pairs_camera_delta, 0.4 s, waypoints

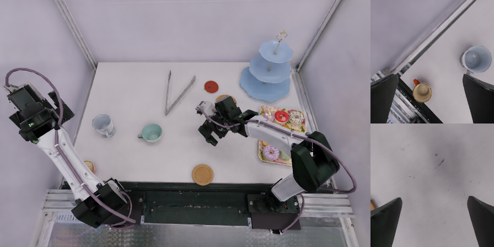R 121 37 963, -45 11 89, 56 -74 37, 86. L -458 -8 758, -54 -15 83, 70 -62 35, 86. Camera 941, -2 -50 -86

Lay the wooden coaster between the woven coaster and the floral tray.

R: position x=-14 y=+145 z=-85 rotation rx=-5.2 ry=-8.1 rz=-21.3 grip=+1 | L: position x=+0 y=+0 z=+0 rotation rx=-0.1 ry=+0.0 rz=+0.0 grip=+1
